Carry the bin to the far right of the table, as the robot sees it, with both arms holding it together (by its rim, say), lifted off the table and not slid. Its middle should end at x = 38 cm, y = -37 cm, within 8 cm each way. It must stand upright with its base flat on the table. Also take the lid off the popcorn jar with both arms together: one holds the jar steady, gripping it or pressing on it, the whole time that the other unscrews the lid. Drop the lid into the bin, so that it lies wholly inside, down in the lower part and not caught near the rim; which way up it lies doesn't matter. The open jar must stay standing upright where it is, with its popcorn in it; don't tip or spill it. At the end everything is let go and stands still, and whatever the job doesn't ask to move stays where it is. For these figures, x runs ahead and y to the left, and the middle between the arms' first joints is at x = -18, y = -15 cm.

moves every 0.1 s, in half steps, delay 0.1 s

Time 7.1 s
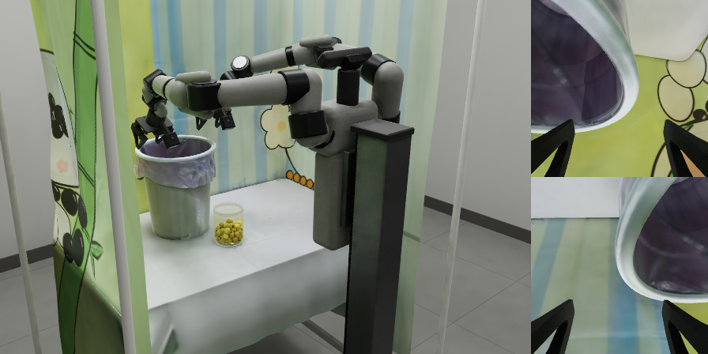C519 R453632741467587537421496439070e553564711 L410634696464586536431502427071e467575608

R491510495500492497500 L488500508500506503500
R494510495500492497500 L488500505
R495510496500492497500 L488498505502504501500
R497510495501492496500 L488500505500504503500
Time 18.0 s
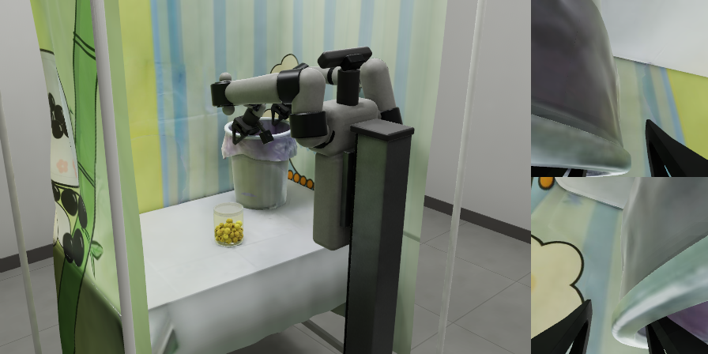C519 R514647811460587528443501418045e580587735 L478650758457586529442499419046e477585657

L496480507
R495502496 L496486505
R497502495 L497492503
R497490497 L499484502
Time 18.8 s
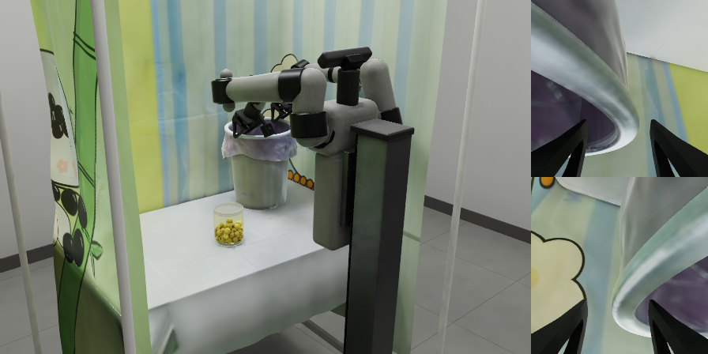C519 R514642811460587528443500418048e580585735 L480642759458585531442500419049e477582656

R472450471494508500500 L483454465503492490500
R460474458493512499540 L473482446504488485540
R449486452494514500540 L469498440506486481540
R437488444494514500527 L468504439507486480527
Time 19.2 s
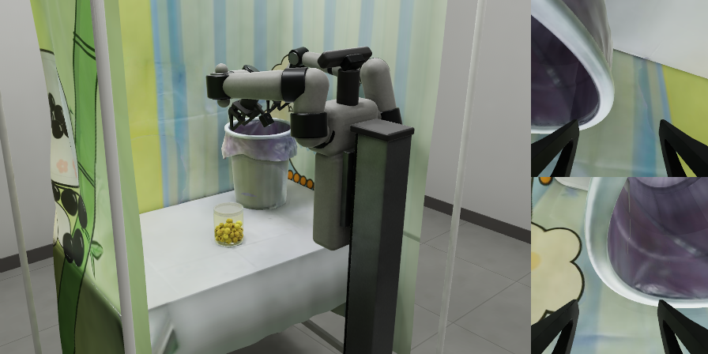C519 R509633806462588529436498423072e580582735 L478635752464588531445507417073e474577648

R443488447494514500507 L471508439507486480507
R446492446494514500500 L472512437505486478500
R443494449494516500500 L472512437505486478500
R460492466497510500500 L478510458504490485500
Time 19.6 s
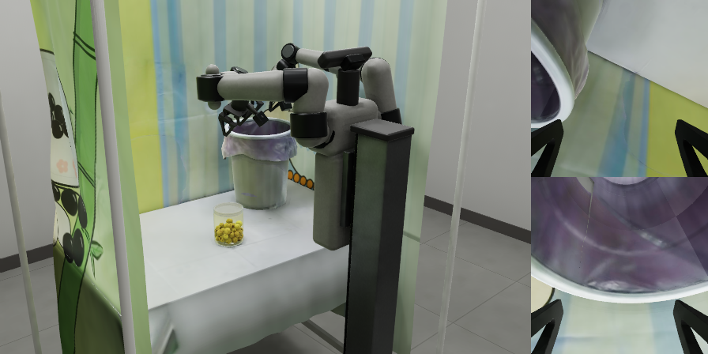C519 R498632795465589529427493431088e578579733 L474635740474591533454519413089e469576635

R459488465499508502500 L478510458504490485500
R454494458496514502500 L480512446506488481500
R448494450494516500500 L479512438507488480500
R460490464497508500500 L475512455503488487500
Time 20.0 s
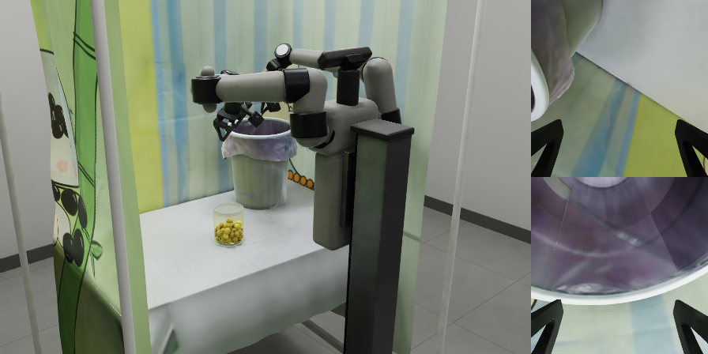C519 R490631788467590529421491440088e575577732 L471635731483592535463527411089e467575624

R460492458497508500500 L479514453503488484500
R456496453494516500500 L484512445505488478500
R453496444494516500500 L476514432505486478500
R459494437493518502500 L469514429505484478500
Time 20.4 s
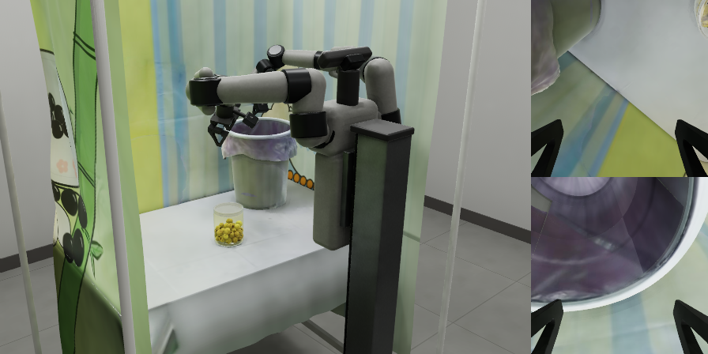C519 R481631780469591529415488448088e573576730 L467636721492592538474534410089e468574613

R470498430492522501500 L473516427508486475500
R484500442493520499500 L479514435507488477500
R492502441492522501500 L478522437505486478500
R500504438492528501500 L485526437506486474500
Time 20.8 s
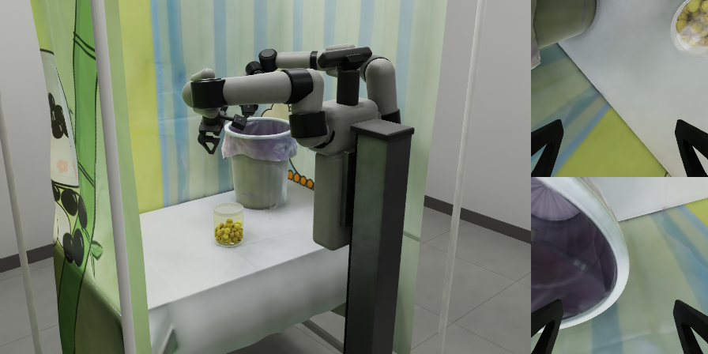C519 R474631766472592528409484461088e572573728 L461638709502591542489542410089e471573601

R502504444493522499500e509476486 L488526446505488478500
R498502443492522501500e502476486 L490534453505486478500
R496500439492526504500 L499542457506484474500
R498504438492520501500 L501544462504486477500
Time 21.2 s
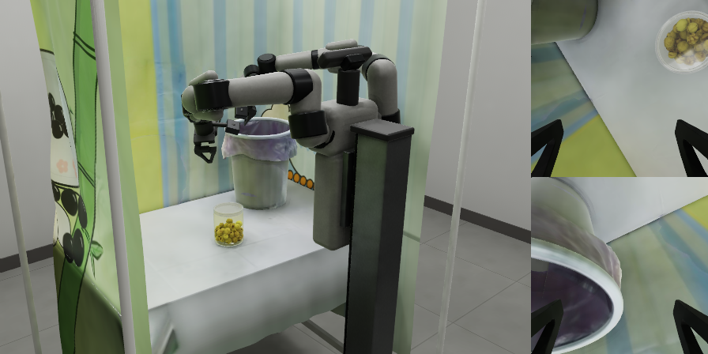C519 R474632755476593527404480481088e574570727 L460643699513587547503547412089e473573593

R499506439491520498500 L501544462505486478500
R499506436490526499500 L503544463509486474500
R496506436492520501500 L500546463505486478500
R496510431492520501500 L497550461504484477500
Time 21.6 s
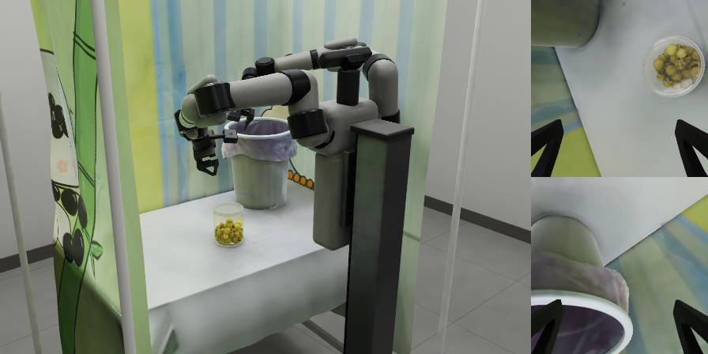C519 R473633741479595524402478500088e573567725 L461652692524581553520549415089e474575590

R500516432490528499500 L502548460508484472500
R501514443491518498500 L498544462505486478500
R501524449490520499500 L501548459504486477500
R509538452489530501500 L504550459509484471500
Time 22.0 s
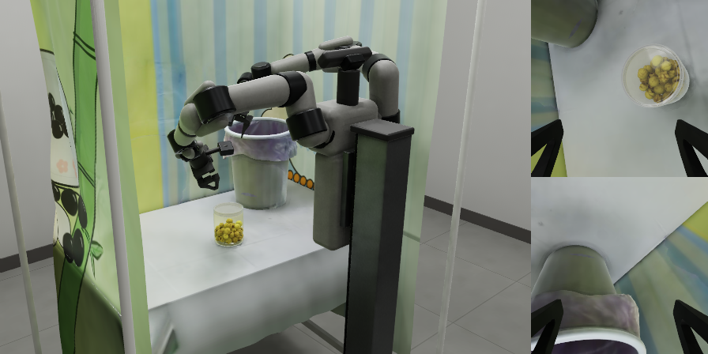C519 R473635732482596522404478517088e570567724 L462659686531575559534549420089e474577588

R506532465492518501500 L498542465504486480500
R504540461490518499500 L502550460502486479500
R508548462489530501500 L500546460509482474500
R507540467490518499500 L497540466504486480500
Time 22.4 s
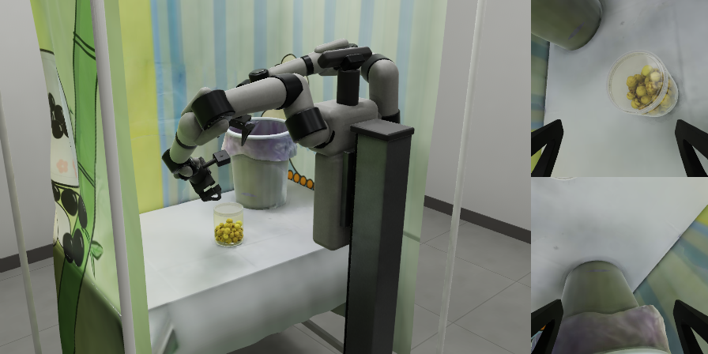C519 R475643726485597519411478541088e566570724 L462667679537564568551547428089e473581588

R507542461489516501500 L507548461504488477500
R507546464487528502500 L504546461510484472500
R507540470490520499500e482522503 L498544465503486481500
R504538461489518501500e479528503 L507548464502488479500
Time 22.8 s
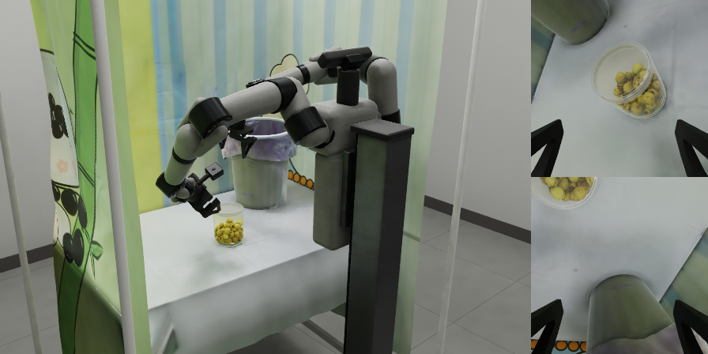C519 R477651721487598515418481554088e563576725 L461675672539557572563541434089e472586588

R505540463489528504500 L507544467510486472500
R506534471490520502500 L500544469504488480500
R510544464487518500500 L510546479504488477500
R508548462489528501500 L510542495510484472500
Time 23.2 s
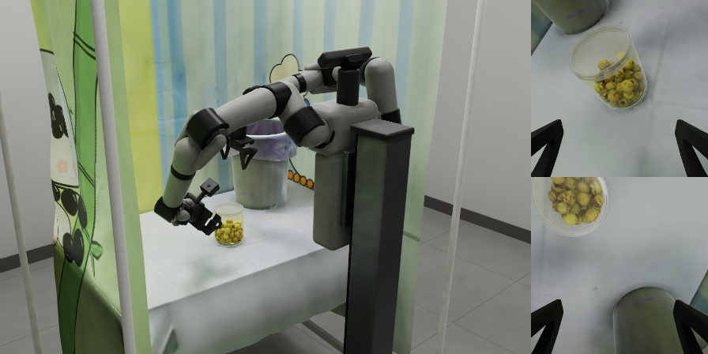C519 R478657716487599511428483567088e560585727 L462682666541548578574533441089e470594589

R510560448483534501500 L510558503510480467500
R512566442482534500500 L519560511507482464500
R511562449483532501500e485600496 L519552524508484465500
R512554452484526500500e491570492 L515544523509486471500
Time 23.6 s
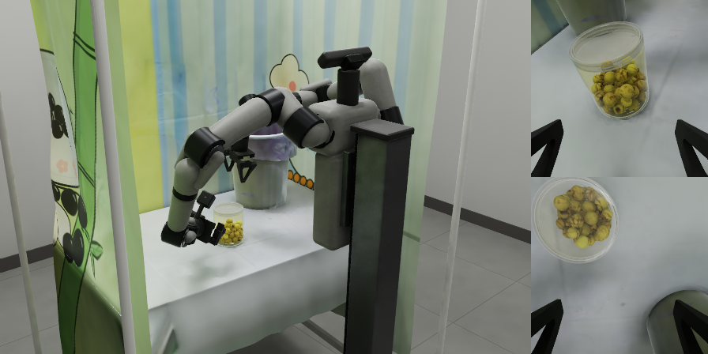C519 R480668708488599506447489584088e556603728 L463691668539533586587518454089e468606593

R505536470490522502500 L514536514505490478500
R498526477492518504500 L514530509504494483500
R505530473492516501500e496462499 L506522508503494487500
R504524480492514501500 L505520507503494490500
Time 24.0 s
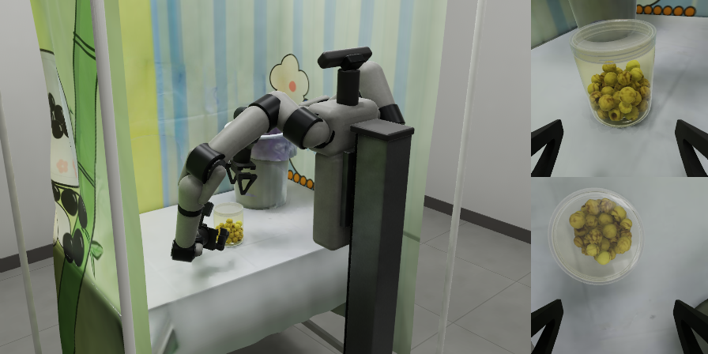C519 R482676701487599499460496592088e555613727 L464697672536523590592507461089e468616595

R496498507502512504500e490404494 L509518505503496490500
R489496507502510507500e488432490 L507516504502496491500
R503508500501506498500 L507514501501498493500
R497504497499506502500 L503510500
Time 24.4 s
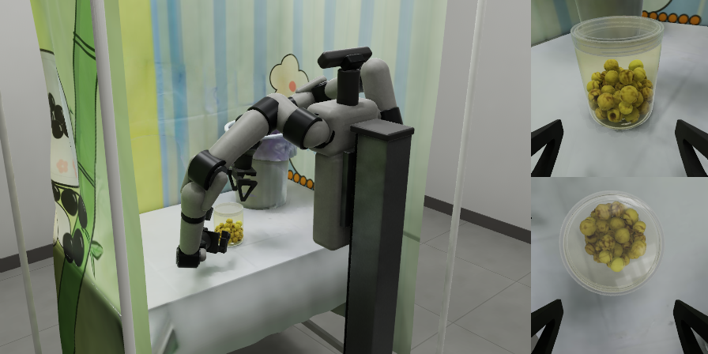C519 R482679699487599498467497594088e553598726 L465700673535519592593502464089e469620596

R498506493499506502500e491470489 L502508501501498496500
R499506492499506502500e490466487 L503508503
R494502495499506502500 L506508500501498496500
R495502496 L504506498
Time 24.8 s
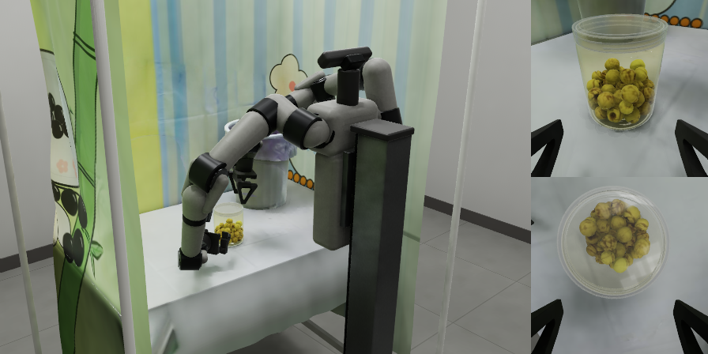C519 R482681698486599497471499596088e552594724 L465701674534517592594501466089e469622596

R498502496e494482492 L503504497
Re495480493 L501504498
R497496497
R495498496
